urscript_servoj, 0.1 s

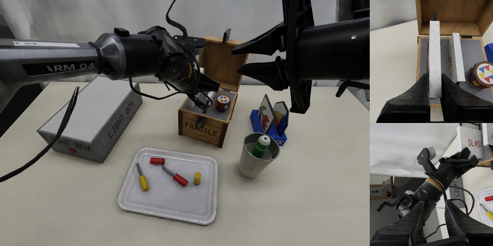R joints 22 59 -57 35 34 41, 274 -111 364, 65 64 -41, -19 -39 -90, 25. L joints -43 116 -96 26 35 -39, 438 -41 195, 64 -25 -73, -36 -93 0, 12. Camera 20 -22 492, 68 0 -73, 2 -100 1
servoj([0.3861, 1.0254, -0.9952, 0.6092, 0.6000, 0.7095]) # right
rq_move(191) # right
servoj([-0.7534, 2.0316, -1.6759, 0.4582, 0.6122, -0.6874]) # left
rq_move(223) # left

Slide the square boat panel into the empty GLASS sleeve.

servoj([0.3769, 0.9901, -1.0298, 0.5629, 0.6200, 0.7431]) # right
rq_move(187) # right
servoj([-0.7413, 2.1054, -1.6797, 0.4264, 0.5889, -0.6702]) # left
rq_move(255) # left
